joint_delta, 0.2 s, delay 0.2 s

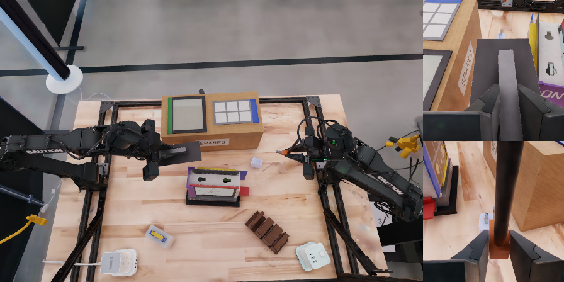R joints -39 5 17 -43 -23 -12, 59 -278 138, 19 86 -48, 98 -22 -1, 16. L joints 4 58 52 -30 -3 -1, 32 135 248, 10 -81 -58, -99 -12 -1, 14. Camera -291 9 1034, 41 -1 -91, -3 -100 -1

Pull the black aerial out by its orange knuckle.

R292550486496337367484 L517470436534503502486
